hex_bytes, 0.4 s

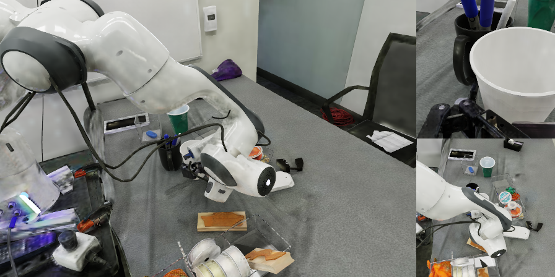R -84 557 692, -55 38 74, 80 0 60, 88. Camera 615, -4 56 83, 100 7 0

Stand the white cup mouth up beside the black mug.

86D7FF62D800800800000
